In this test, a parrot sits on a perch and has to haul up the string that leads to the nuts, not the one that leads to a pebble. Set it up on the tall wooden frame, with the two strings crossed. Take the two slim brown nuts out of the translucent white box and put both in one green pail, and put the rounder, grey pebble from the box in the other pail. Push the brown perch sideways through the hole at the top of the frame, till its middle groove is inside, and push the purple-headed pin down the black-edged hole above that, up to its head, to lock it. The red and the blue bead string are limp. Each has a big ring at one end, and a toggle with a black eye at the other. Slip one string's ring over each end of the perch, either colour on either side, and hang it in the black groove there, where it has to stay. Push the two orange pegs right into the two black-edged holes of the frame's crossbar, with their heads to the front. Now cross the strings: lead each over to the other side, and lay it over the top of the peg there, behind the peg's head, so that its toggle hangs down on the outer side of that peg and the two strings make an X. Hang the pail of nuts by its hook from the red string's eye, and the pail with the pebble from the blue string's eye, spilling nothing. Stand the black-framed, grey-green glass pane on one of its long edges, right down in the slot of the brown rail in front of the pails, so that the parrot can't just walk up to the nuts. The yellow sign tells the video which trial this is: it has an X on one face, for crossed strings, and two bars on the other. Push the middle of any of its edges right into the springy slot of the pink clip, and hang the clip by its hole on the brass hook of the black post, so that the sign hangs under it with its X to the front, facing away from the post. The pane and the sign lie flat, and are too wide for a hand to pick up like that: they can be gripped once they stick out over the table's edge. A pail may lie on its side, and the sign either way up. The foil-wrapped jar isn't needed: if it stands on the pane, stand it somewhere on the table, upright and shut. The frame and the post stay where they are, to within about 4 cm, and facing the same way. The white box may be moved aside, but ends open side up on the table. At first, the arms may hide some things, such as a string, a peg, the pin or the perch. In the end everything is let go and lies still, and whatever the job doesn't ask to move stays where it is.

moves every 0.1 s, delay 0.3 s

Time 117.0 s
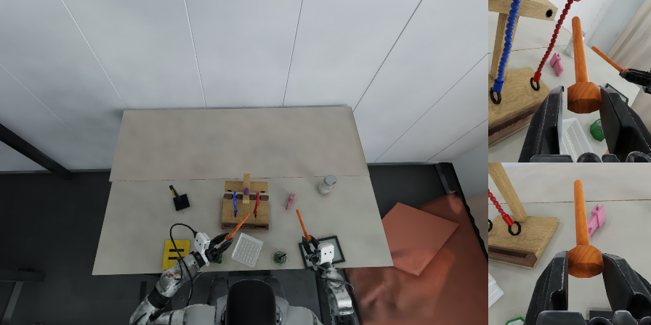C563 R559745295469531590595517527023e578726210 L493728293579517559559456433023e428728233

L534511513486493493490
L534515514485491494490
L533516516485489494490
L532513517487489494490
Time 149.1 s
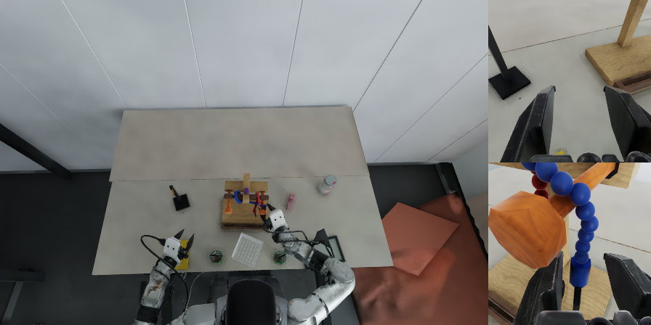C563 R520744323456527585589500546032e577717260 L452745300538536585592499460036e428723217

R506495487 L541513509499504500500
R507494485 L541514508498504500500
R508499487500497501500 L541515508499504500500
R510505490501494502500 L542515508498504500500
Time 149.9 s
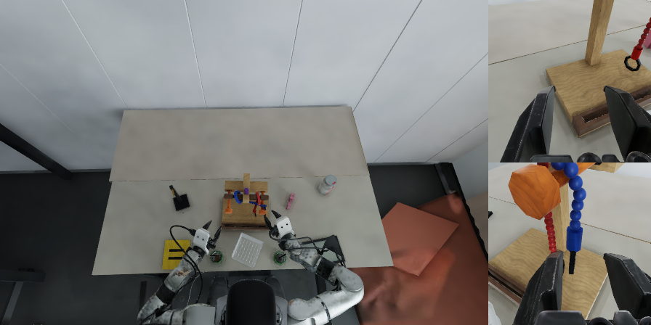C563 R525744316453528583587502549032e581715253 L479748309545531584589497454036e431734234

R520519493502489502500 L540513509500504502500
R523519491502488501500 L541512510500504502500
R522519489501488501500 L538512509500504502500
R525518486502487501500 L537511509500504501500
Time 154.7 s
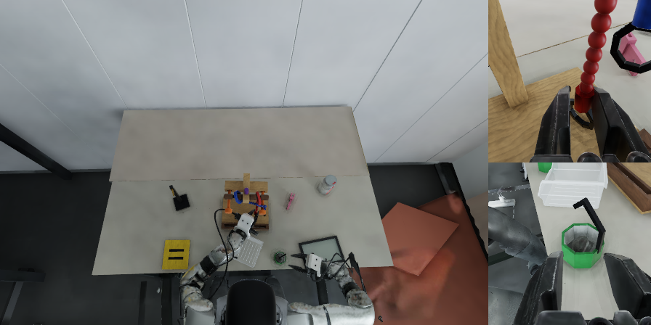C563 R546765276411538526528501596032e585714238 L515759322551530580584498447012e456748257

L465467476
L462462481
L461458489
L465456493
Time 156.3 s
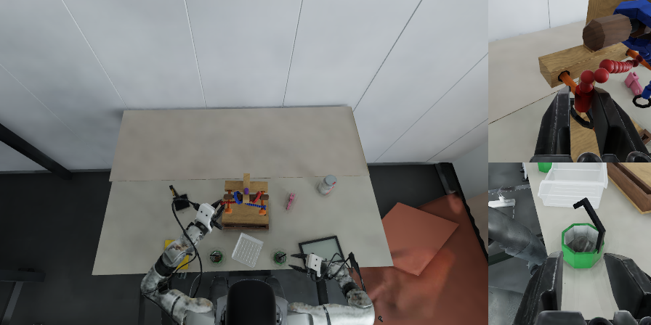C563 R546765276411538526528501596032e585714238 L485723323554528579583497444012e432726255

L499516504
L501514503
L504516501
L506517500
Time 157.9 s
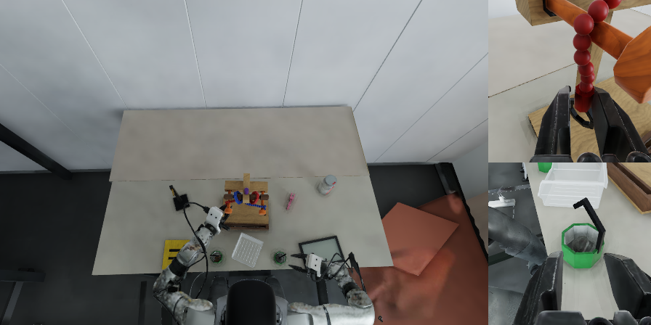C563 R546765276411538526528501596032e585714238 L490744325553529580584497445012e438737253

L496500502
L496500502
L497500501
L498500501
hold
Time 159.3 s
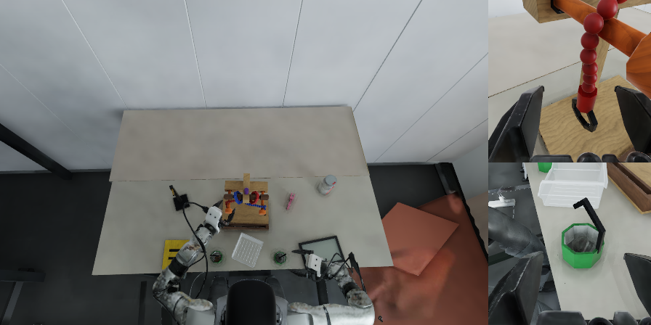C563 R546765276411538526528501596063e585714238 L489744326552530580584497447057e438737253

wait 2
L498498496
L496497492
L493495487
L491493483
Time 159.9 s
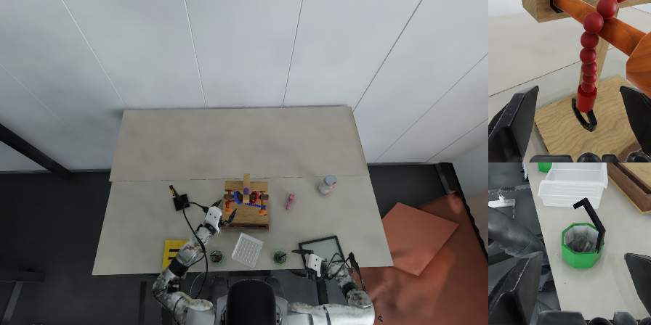C563 R546765276411538526528501596064e585714238 L488744326552530580584497446063e437737253

L490495477500503498500
L490498472500505497500
L491501466501509496500
L492502463502511496500
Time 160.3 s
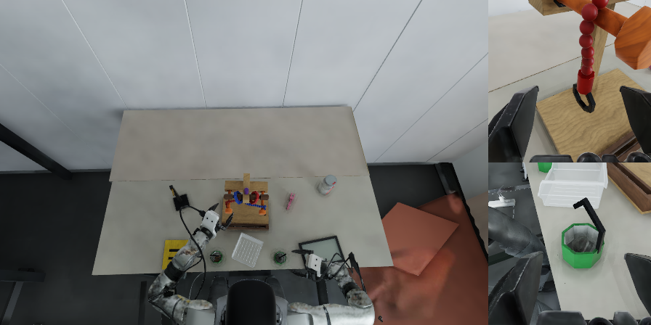C563 R546765276411538526528501596064e585714238 L485744321552531580584498446063e434735248

L493501467502511496500
L492499467503511497500
L491500466503511497500
L491501466503510498500
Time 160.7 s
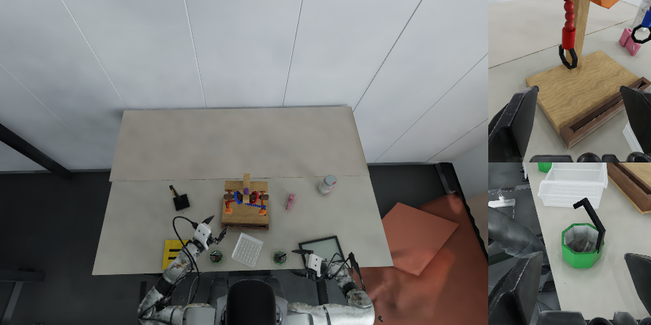C563 R546765276411538526528501596064e585714238 L481747308560531574579494439063e430732236

L491502467503509499500
L490506465503508500500
L490508467502507500500
L489514470502505501500
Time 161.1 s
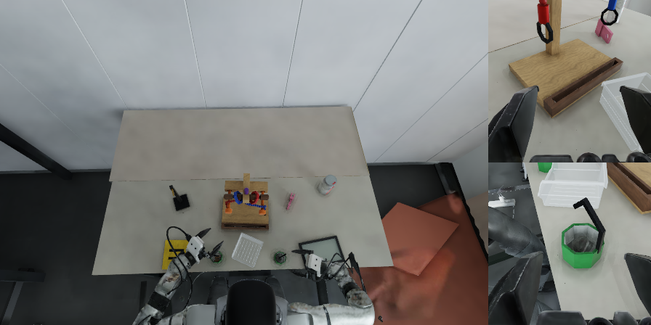C563 R546765276411538526528501596064e585714238 L477749296569529566570492429063e428728224

L489520472501504502500
L489523474501503503500
L493518481499503502500
L495518486499502501500
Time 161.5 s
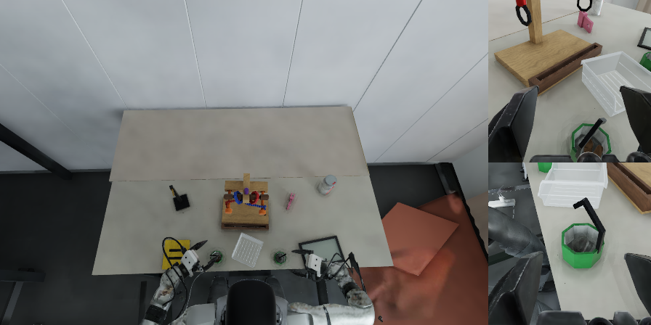C563 R546765276411538526528501596064e585714238 L474752285574527561565494424063e430726215

L497518489498501501500
L496520489
L497517490
L498515491
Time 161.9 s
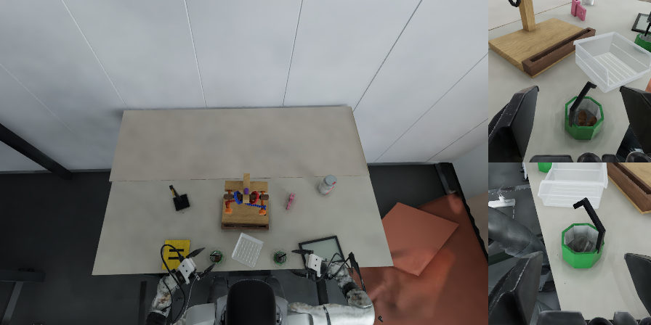C563 R546765276411538526528501596064e585714238 L471757280576528559562498422063e433727211

L499513492498500500500
L499512493
L498512493
L498512492498499500500
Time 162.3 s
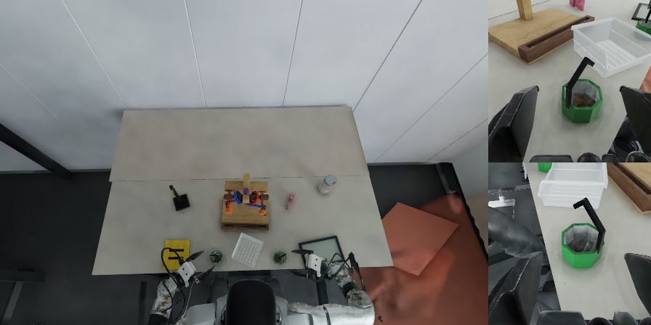C563 R546765276411538526528501596064e585714238 L470762278576529559562499421063e434729210

L499510493
L500507494
L500505495497500499500
L500504496497500499500
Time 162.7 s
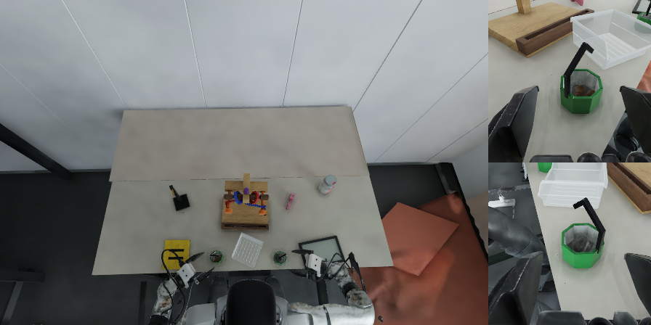C563 R546765276411538526528501596064e585714238 L469764277575530559561500421063e435731210

L500503496497499499500
L500503496497499499500
L501503497
Le503503498
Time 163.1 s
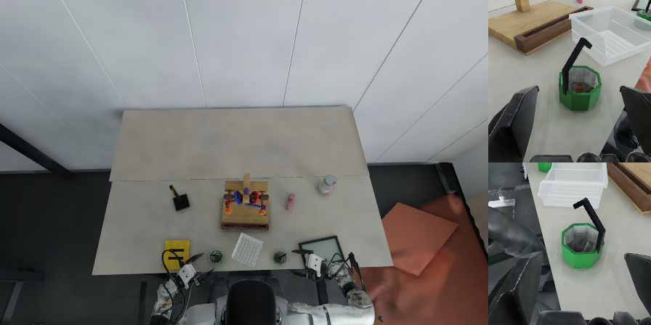C563 R546765276411538526528501596064e585714238 L469765276575530558561501421063e435731209

hold
hold
hold
hold
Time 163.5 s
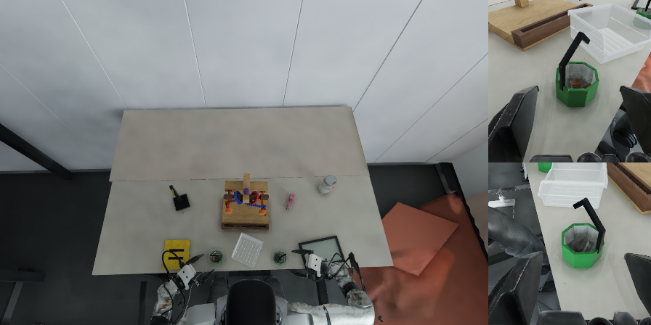C563 R546765276411538526528501596064e585714238 L470766275575531558562498421063e436731209

hold
R491507503 L506506505
R485513505500499499500 L512511510
R485514505 L512513510
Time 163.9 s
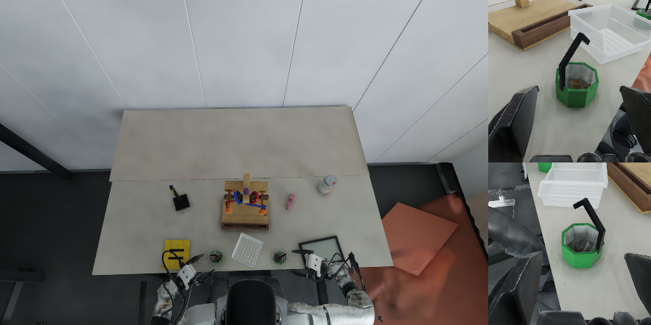C563 R546765276411538526528501596064e585714238 L470766275575531558562498421063e436732209

R487513503 L510514507
R488511503 L509512506
R488510503 L509511506
R491508502 L507509504
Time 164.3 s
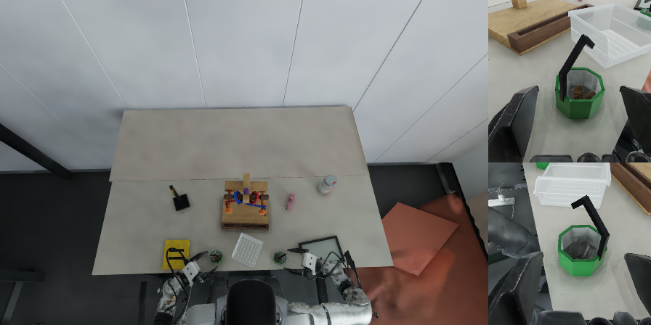C563 R543768278412539525528500596064e585717240 L473768278576530558561499421063e437735211

R492507501 L506507503
R493506501 L505506503
R492505502 L506506504
R492505502 L506507504
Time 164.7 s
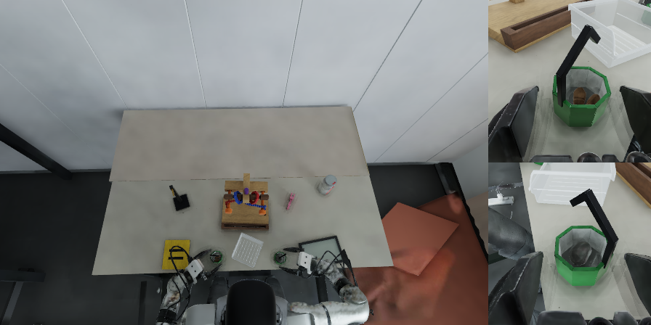C563 R539771279412540525528501596064e584719241 L476771280575531558561499421063e438738213

R492506502 L506507504
R494504501 L504505502
R496502501 L503503501
R498500500 L501502500
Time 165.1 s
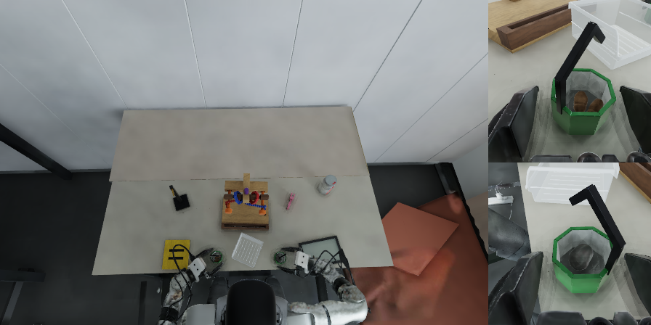C563 R537773279412540525528500596064e583721242 L478772282575531558561499421063e439739214

R498500500
R498500500
R498500500
R498500499
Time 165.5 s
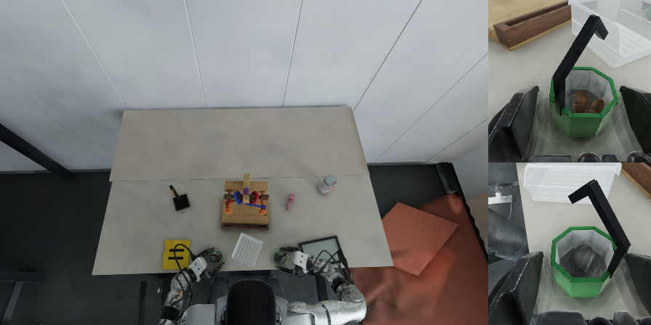C563 R536774280412540525528501596064e583722242 L478773282575531558561498421063e439740215

hold
hold
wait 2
R499500500500500500467 L500499500500501499467
R499500500500500500467 L501499500500501499467
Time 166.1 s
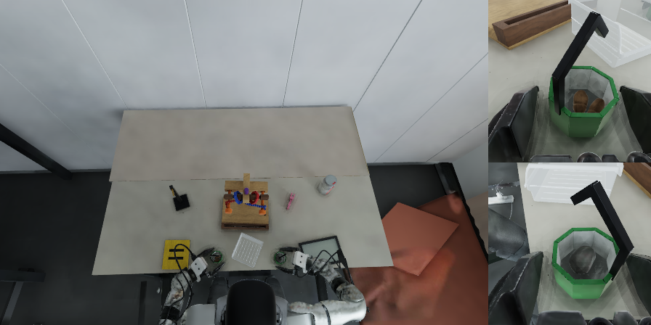C563 R536774279412540525527500596064e583722242 L478774282575531558561498421063e439740215

R500500500500500500478 L500500500500500499480
R500500500500500500488 L500500500500500500487
R500500500500500500488 L500500500500500500487
R500500500500500500488 L500500500500500500487
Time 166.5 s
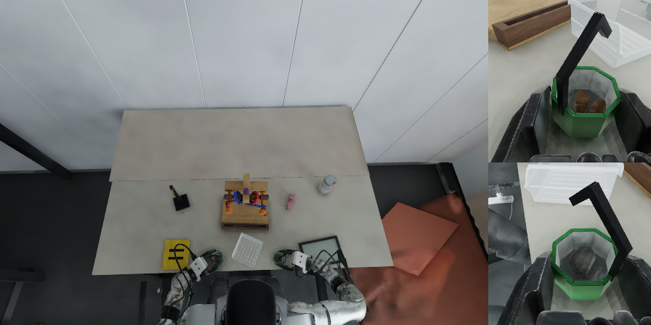C563 R536774279412540525528501596044e583722242 L478774282576531558561498421043e439740215

R502491500 L498491498
R504482499 L497482497
R506474500 L496473497
R505471500 L495470499
R500478515501500502490 L498477516
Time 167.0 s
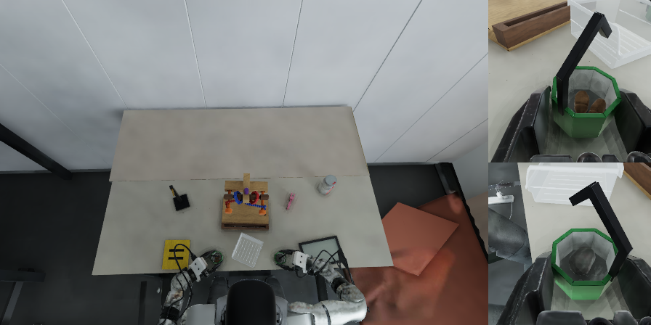C563 R536773279412540525527500596044e583720242 L478772281576531557561498421043e439739215

R496485530502500503490 L501484532501498500490
R494492537502500503490 L502492537500497500490
R499494540501501502490 L502498535498496500490
R499494542 L501500537498496500490
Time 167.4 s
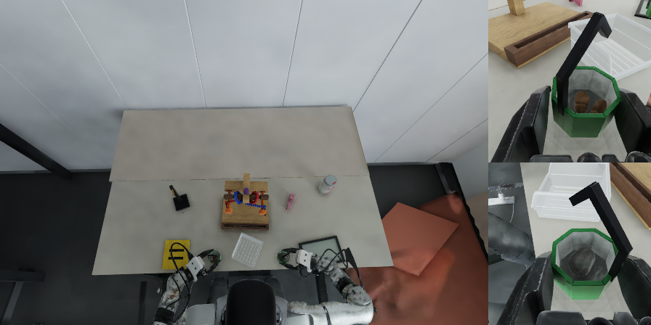C563 R537765281411540524526500596044e584714242 L477764284576531558561498421043e435735215

R499494542501502502490 L501500536498497501490
R499493542501503502490 L501501533498497501490
R498491544502504502490 L501501531498497501490
R498490543502505501490 L500501529499497500490
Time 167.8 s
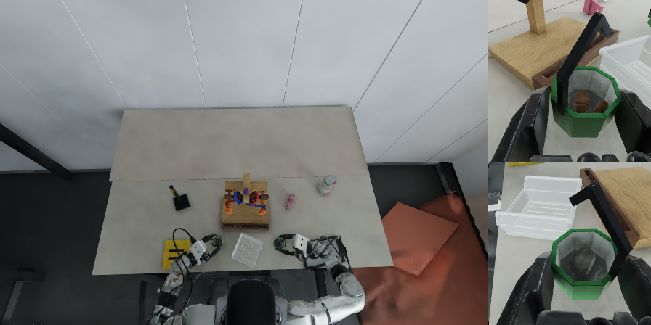C563 R535763294410537523525500597044e582719249 L479762297574529560563499422043e435739226

R495492540501506500490 L500500530499497500490
R493494536500506499490 L500499529499497501490
R492494532500506498490 L500499527
R494495525500506499490 L499500521
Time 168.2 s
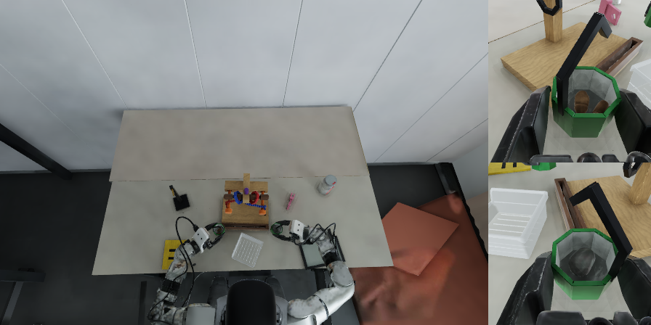C563 R533762307410535525526500596044e577723257 L480761308573530561565498424043e436742236

R496496520500505499490 L499500518500498501490
R496497517500503499490 L499498516
R496495517 L500497515
R497496514501502499490 L499496514
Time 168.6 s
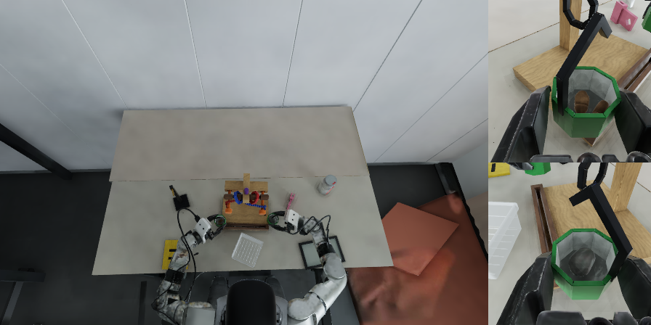C563 R529762316412537528531501595044e572724262 L481761316572531562566497425043e438743243

R498496512 L500497512501499501490
R497495511 L499496512
R496495512501502500490 L500496512
R497495511 L499495512502498501490
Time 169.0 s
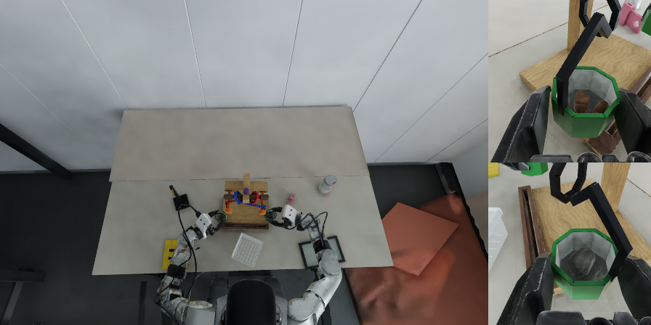C563 R528762320413539530533501594044e569725265 L482761320571531563567496426043e440743247

R499495509 L500496509
R500494507 L499496506
R500494505 L499495505
R499493504 L499494505
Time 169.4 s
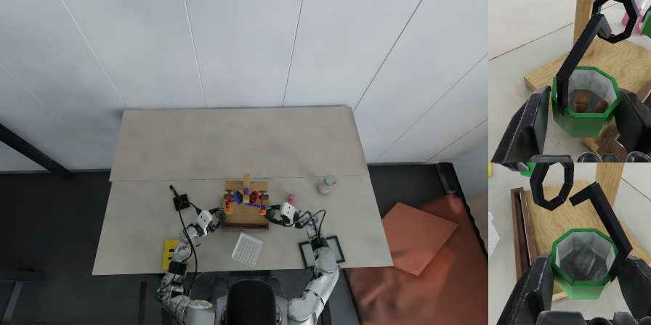C563 R527762322413539531534502594044e567725267 L482761323571532563568496427043e441743249

R499493504 L499494504
R499494504 L500494504
R500495504 L499495503
R500496503 L500496503
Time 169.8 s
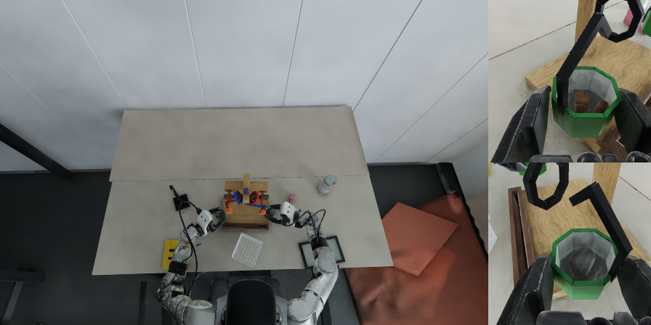C563 R527762323414540531535502594044e567725267 L482762323570532564568496427043e441743249

R500497502 L500497502
hold
hold
hold
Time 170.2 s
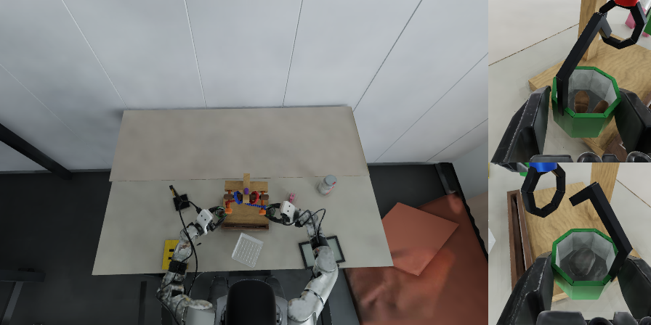C563 R527761324414539532535501594044e567725267 L482761324570531564568497427043e441743250

hold
R495500496500503499490 L506500501500499500490
R491500493500506498490 L511500503500497501490
R488503490500504499490 L515502502
R485509489 L515504501
R488510492 L513506500
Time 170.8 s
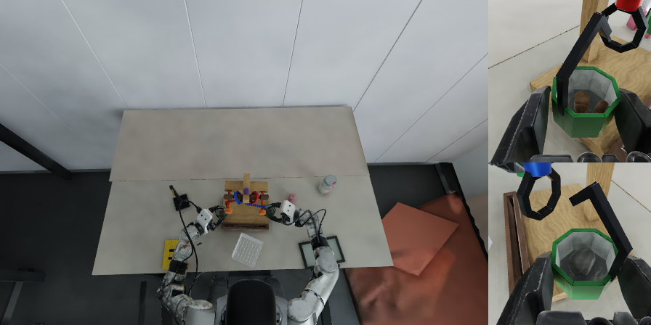C563 R527760324415539535538500593044e567724267 L482760325569531566569498428043e442743250

R490510493 L512506499
R493508494 L508505499
R495508496 L506506499
R496509496 L506506500
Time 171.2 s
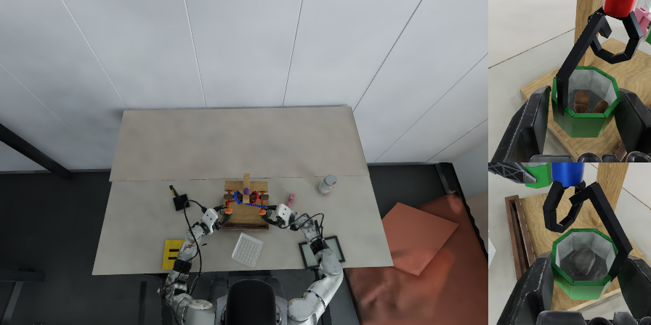C563 R522761322416539537540499592044e570724265 L487761325568532567571498429043e444744251

R496509496 L506506500
R499510497 L504507499
R500510498 L503509499
R500511498 L502508499
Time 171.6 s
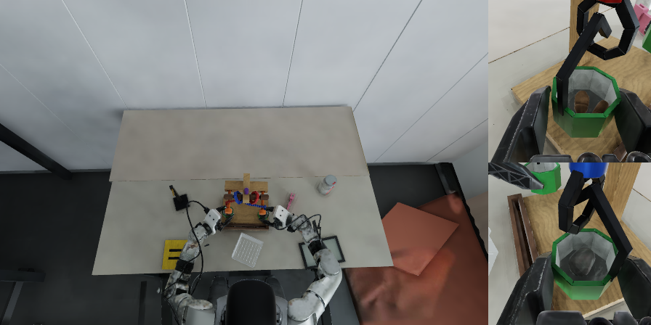C563 R520763321416539537540500592044e569725265 L489763325568532566571498429043e445745251

R501508498 L502507499
R501505497 L502504498
R501504497 L502503498
R501504497 L502502498
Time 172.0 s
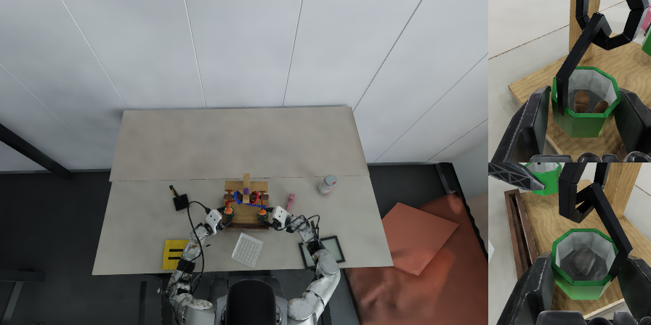C563 R520765321416539537540500591044e568726265 L489765326567532567571499430043e446746251

R501503497 L502502498
R500503497 L501502499
R500503498 L501502499
R500502499
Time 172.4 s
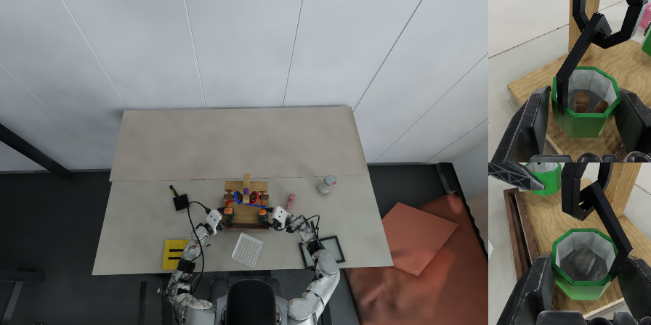C563 R520766321416539537540499591044e568726265 L489765325567532567571499429043e446746251

hold
hold
hold
hold
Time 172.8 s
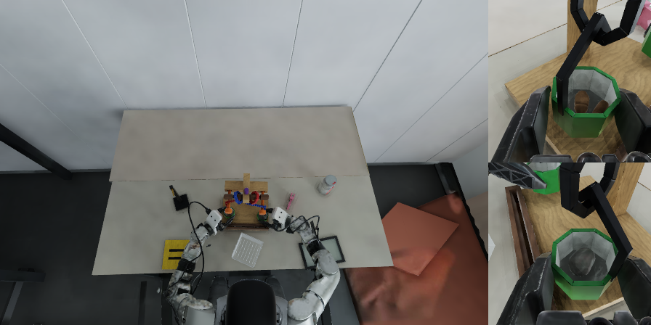C563 R520766320416540537540500592044e568726265 L490766325568532566570499429043e446746251

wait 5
R500500500500500500519 L500500500500500500519
R500500500500500500519 L500500500500500500519
R500500500500500500515 L500500500500500500514
hold
hold
hold
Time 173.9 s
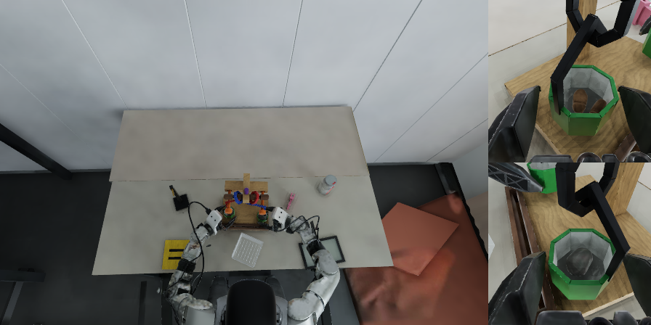C563 R520767320416540537540500592060e568726265 L490766325568532566570498429060e446746251

hold
R504498498 L497498497
R508496497 L494497493
R515492494 L488493488
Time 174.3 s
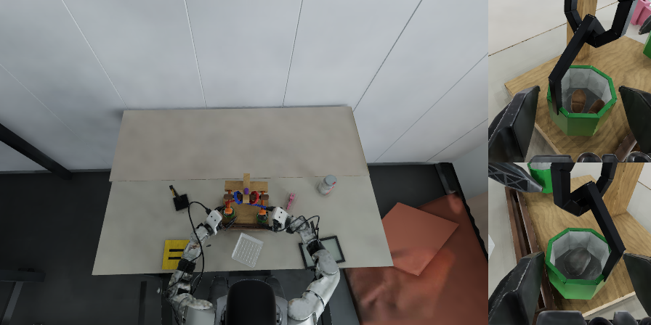C563 R520767320416540537540500592062e568726265 L490766325568532566570498429061e446746251

R518489492 L484490486
R524486490499500499500 L477488482500500500500
R527484489499500498500 L472487479499501501500
R518488492 L479489486
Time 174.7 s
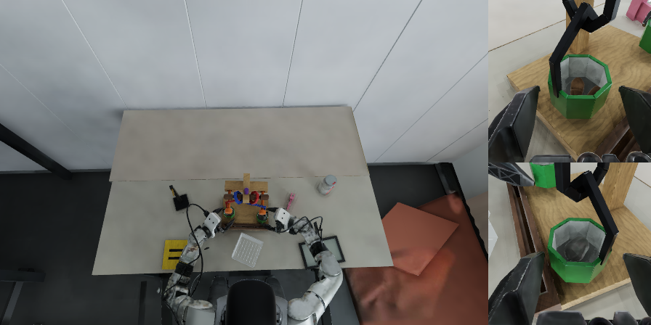C563 R524766319417541537540499592062e571725263 L487766322567533566571499429061e444745248

R514493494498500496500 L476492491497502504500
R515496495496501491500 L469497493495503508500
R521497495495501488500 L462500492493503511500
R522500496494501485500 L460501493492503512500
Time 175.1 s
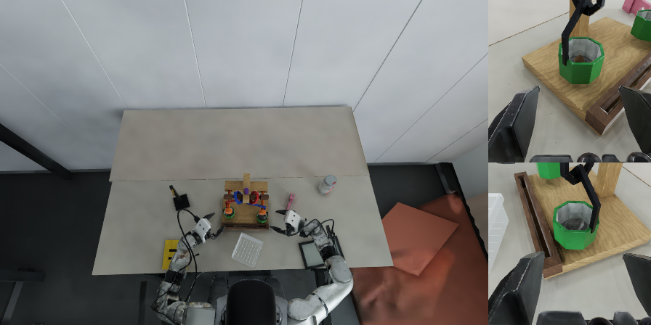C563 R532762315418545536540499592062e576720259 L479763316567536565570500428061e437742242

R523501498494501484500 L457502494490503513500
R521501499495501486500 L463502496492502511500
R524502500494501484500 L462501498492502513500
R528502501494501481500 L458502498491502516500
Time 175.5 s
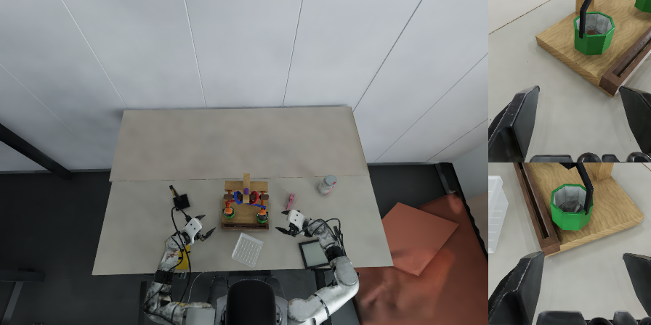C563 R539761314426557534541498591062e578715258 L467763313565549558565504424061e432735242

R534502502494501478500 L454502499489502519500
R537504501493502478500 L456505499488502519500
R538505499493502477500 L460505499488501520500
R540506497494502477500 L462506499488500521500
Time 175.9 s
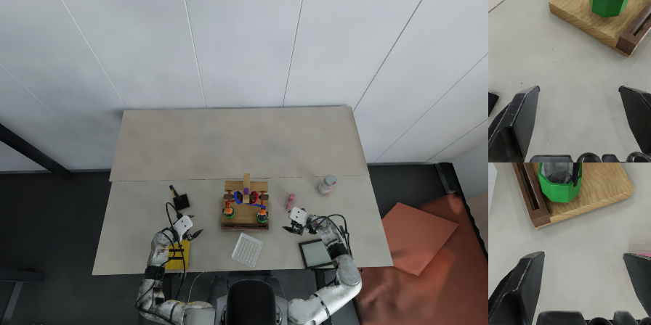C563 R546760314438573530539495592062e578710259 L455764312558565549560507420061e429728245

R540508491495502477500 L467506497488500521500
R541509487495502477500 L470506497488499521500
R539510481496501477500 L474506493489498520500
R537512477496501478500 L478505491490497519500
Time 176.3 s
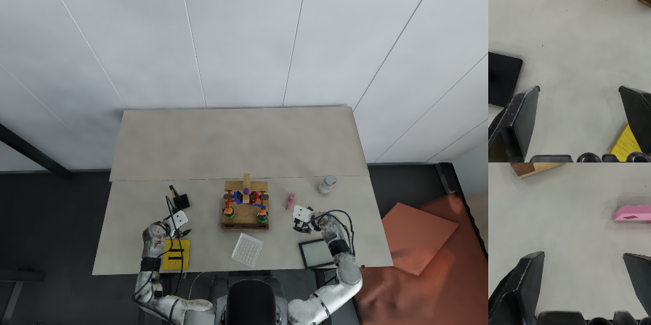C563 R557762313459588524537492592062e578706260 L444765313544582538554510416061e429723250

R527510481498501484500 L484503492493497514500
R522509482499501487500 L489501491494497513500
R519507483499500489500 L491501489494497512500
R520508482499501490500 L492500489495497512500
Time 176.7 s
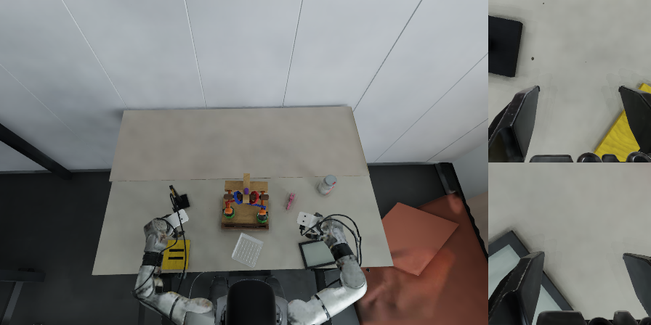C563 R569765306482597519536488593062e579703257 L438767311525593527551511414061e429720253

R515507487499500492500 L493499492497497510500
R510504493500501495500 L493499491498497508500
R506501497 L493499491498497507500
R505500499 L493499491498497506500
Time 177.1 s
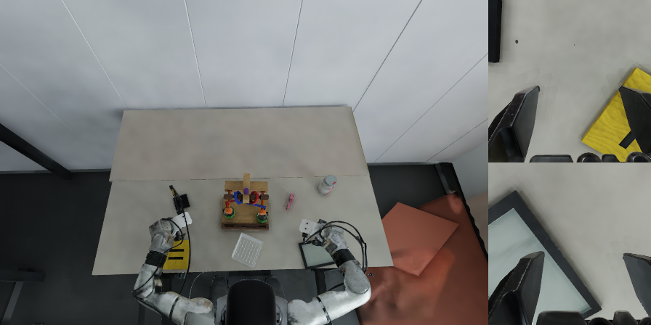C563 R575768301493598518534486593062e581702254 L437769306513597520549511414061e429719253

R504500499 L494499493499496506500
R504500499 L493499493499496506500
R504500499 L494499493499497506500
R503500500 L493499493499497505500
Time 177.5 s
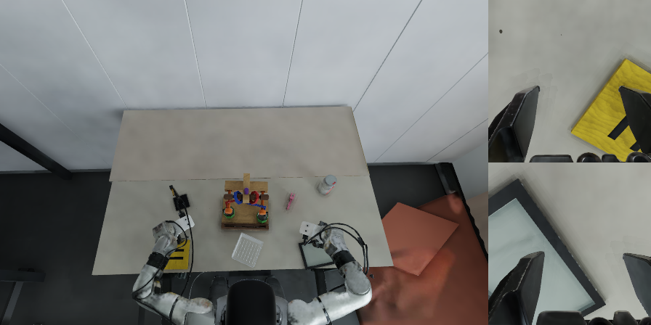C563 R576768299496598518534485593062e581702253 L437769303507598517549511414061e429718253

L493498495500497504500
L492497498501497503500
L493496501501497502500
L493496502501497502500
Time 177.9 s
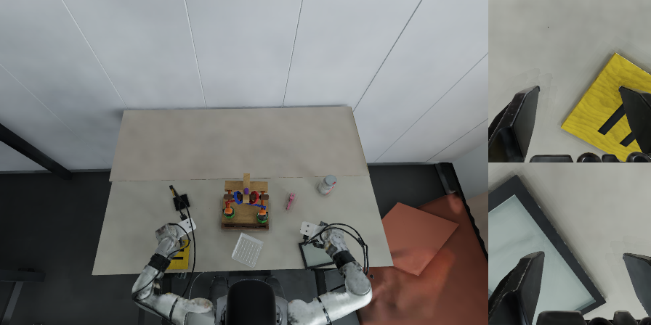C563 R577768299497598518534485593062e581702252 L437770300502599514549511414061e428718252

L494496502501497502500
L494497502501498502500
L495497502
L497497502
